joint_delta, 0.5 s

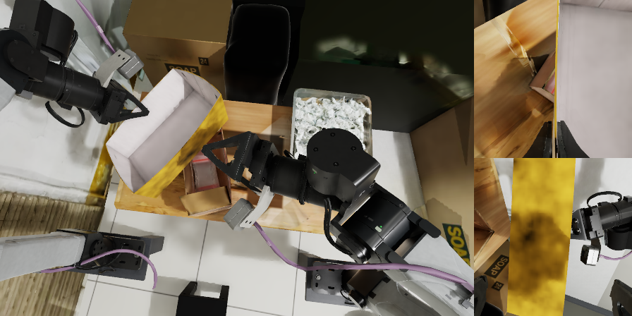R joints 47 68 52 -5 -28 -104, 201 21 304, 22 92 -32, 1 33 94, 89. L joints -1 89 82 -73 36 27, 302 205 238, 13 -59 -80, -56 -71 43, 4. Camera 102 -14 701, 26 3 -97, 11 -99 0

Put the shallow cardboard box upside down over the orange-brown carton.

R500500500500500500501 L477471517483510487499
